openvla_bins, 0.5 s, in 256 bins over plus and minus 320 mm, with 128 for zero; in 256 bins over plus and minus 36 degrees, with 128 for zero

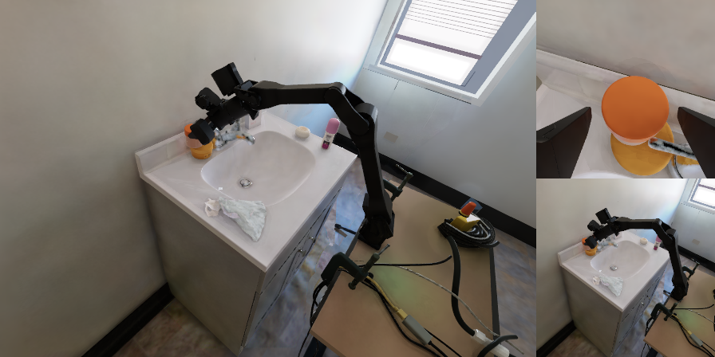R -212 -149 753, -81 26 52, 27 -61 74, 72. Camera 519, 15 -74 -66

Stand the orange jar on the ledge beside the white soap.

125 129 130 128 128 127 182
